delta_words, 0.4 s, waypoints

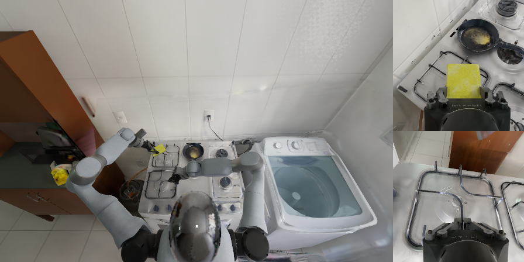R -207 1091 553, -64 76 13, -1 -18 98, 5. L -299 959 737, 43 85 31, 57 1 -82, 65. Camera 1136, 0 72 70, 100 0 0

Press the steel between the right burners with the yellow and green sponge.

R left 1 down 2 away 1 tipaway 0 close 5 L left 1 down 1 near 1 tipaway 0 close 4
